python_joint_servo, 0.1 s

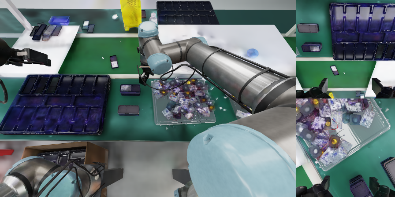R joints 108 -73 97 -114 -90 -41, 515 1 152, 0 0 -100, -86 52 0, 80. L joints 73 -126 111 -103 -81 -15, 374 370 436, 49 1 -87, -1 100 0, 88. Camera 77 2 762, 46 0 -89, 0 -100 0
right.servo_j([1.887, -1.267, 1.687, -1.989, -1.574, -0.714])
right.gripper.move(0.080)
left.servo_j([1.270, -2.202, 1.933, -1.793, -1.419, -0.269])
left.gripper.move(0.088)

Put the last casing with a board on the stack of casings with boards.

right.servo_j([1.707, -1.201, 1.593, -1.960, -1.574, -0.588])
